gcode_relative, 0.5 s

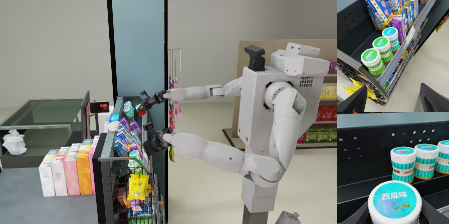R 717 -550 132, 79 -35 -51, -34 -93 12, 53. L 690 245 202, 26 -77 -58, -88 -44 19, 65. Base. Camera 765 1515 846, -12 -93 -34, -99 12 0

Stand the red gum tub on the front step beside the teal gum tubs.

T1 G91 G1 X-40.6 Y-129.8 Z1.9 A1.3 B3.8 C4.2 S40.9
T2 G91 G1 X51.5 Y-55.0 Z-19.3 A3.2 B8.2 C-5.6 S66.0
M100 (base) 0.0 0.0 -0.1
